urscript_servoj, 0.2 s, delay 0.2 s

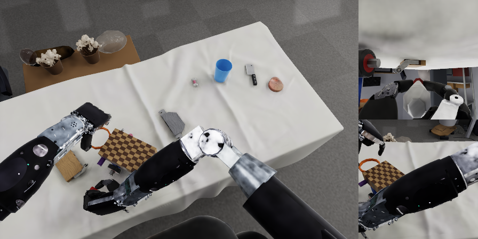R joints -95 -2 101 -75 73 12 11, 331 176 51, 70 54 -47, -62 79 -1, 13, tips 27 24 142, 16 59 139, 2 26 75, -14 30 76, -32 34 79. L joints -99 46 -95 -74 -6 3 -36, 459 105 144, 13 12 -98, 65 -76 -1, 72, tips -16 0 142, -7 94 137, 6 33 70, 22 35 69, 39 39 70. Camera 125 -7 764, 41 -18 -89, -39 -92 1
servoj([-1.6572, -0.0408, 1.7567, -1.3085, 1.2671, 0.2111, 0.1899]) # right
rq_move(222) # right
set_thumb([0.027, 0.024, 0.142]) # right
set_index([0.016, 0.059, 0.139]) # right
set_middle([0.002, 0.026, 0.075]) # right
set_ring([-0.014, 0.030, 0.076]) # right
set_little([-0.032, 0.034, 0.079]) # right
servoj([-1.7360, 0.7966, -1.6516, -1.2926, -0.1107, 0.0497, -0.6218]) # left
rq_move(80) # left
set_thumb([-0.016, 0.000, 0.142]) # left
set_index([-0.007, 0.094, 0.137]) # left
set_middle([0.006, 0.033, 0.070]) # left
set_ring([0.022, 0.035, 0.069]) # left
set_little([0.039, 0.039, 0.070]) # left

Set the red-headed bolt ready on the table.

servoj([-1.6150, 0.0602, 1.8404, -1.1579, 1.2392, 0.2590, 0.1122]) # right
rq_move(255) # right
rq_move(63) # left
set_thumb([-0.016, 0.001, 0.142]) # left
set_index([-0.007, 0.093, 0.137]) # left
